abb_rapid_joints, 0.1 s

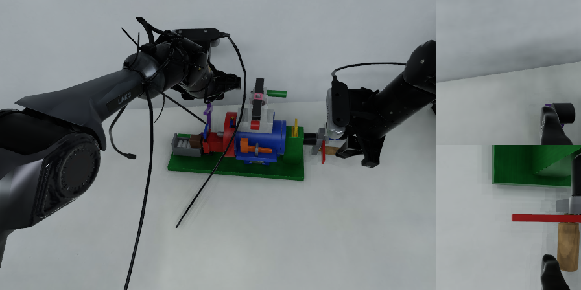R joints 8 118 -79 25 38 -96, 449 -183 61, 29 31 -91, 96 -14 26, 31. L joints -25 137 -116 15 34 -27, 572 61 100, 65 -11 -75, -14 -99 1, 28. Camera -12 20 547, 69 4 -72, 0 -100 -5
T_ROB_R: MoveAbsJ [7.8,117.9,-78.6,25.0,38.4,-96.0], vmax, fine, tool0;
T_ROB_R: g_MoveTo 30.7;
T_ROB_L: MoveAbsJ [-24.6,136.8,-116.0,15.2,34.2,-27.0], vmax, fine, tool0;
T_ROB_L: g_MoveTo 28.3;

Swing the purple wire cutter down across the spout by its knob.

T_ROB_R: g_MoveTo 30.9;
T_ROB_L: MoveAbsJ [-24.2,139.4,-118.8,14.4,35.1,-25.8], vmax, fine, tool0;
T_ROB_L: g_MoveTo 29.5;
